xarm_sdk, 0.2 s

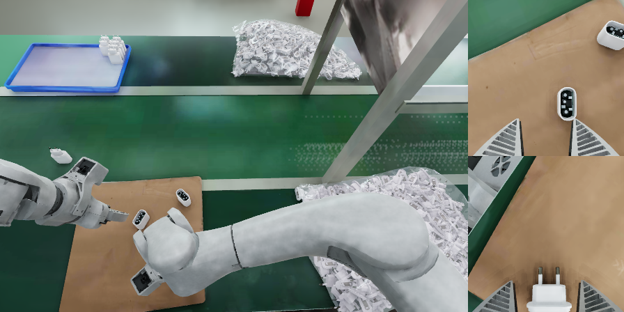R 360 68 29, -1 1 -100, 81 59 0, 60. L 498 247 130, 24 -11 -97, -42 -91 0, 49. Camera 246 -31 810, 52 -6 -85, -5 -100 4
right.set_servo_cartesian([359.8, 68.5, 29.0, -179.9, -0.9, 126.1])
right.set_gripper_position(428)
left.set_servo_cartesian([497.7, 247.5, 129.9, -179.9, -15.2, -24.7])
left.set_gripper_position(347)

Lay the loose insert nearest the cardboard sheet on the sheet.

right.set_servo_cartesian([361.8, 69.7, 67.7, -180.3, -1.0, 125.9])
right.set_gripper_position(436)
left.set_servo_cartesian([497.6, 247.4, 129.9, -180.0, -15.1, -24.7])
left.set_gripper_position(355)
